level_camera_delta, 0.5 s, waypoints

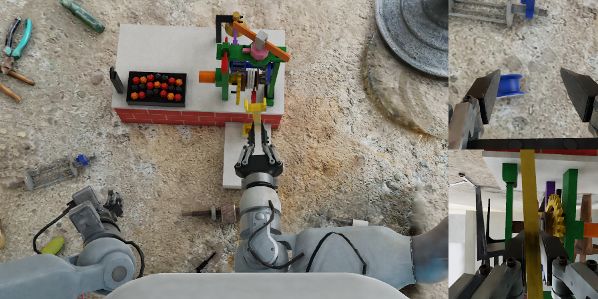R 68 985 316, 1 31 95, -100 9 -2, 14. L -282 1111 185, -29 81 52, 86 -2 50, 60. Camera 1201, 0 97 26, 100 0 0

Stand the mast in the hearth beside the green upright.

R490510496506505507486 L487512481499489501501
